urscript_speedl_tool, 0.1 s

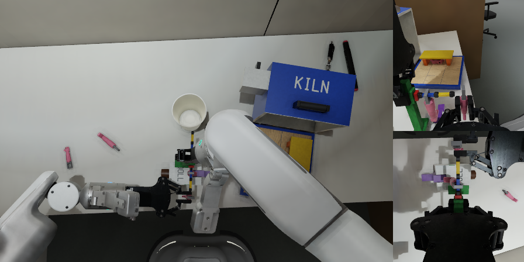R -18 701 73, -27 96 0, -96 -27 2, 14. L -33 727 -12, 97 26 -2, -3 4 -100, 11. Camera 866, -1 98 19, 100 1 0

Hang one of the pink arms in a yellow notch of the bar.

speedl(in_tool([0.000, 0.000, 0.000, 0.00, 0.00, 0.00]), a=5) # right
rq_move(255) # right
speedl(in_tool([-0.005, -0.014, -0.006, 0.02, 0.04, 0.00]), a=5) # left
rq_move(255) # left
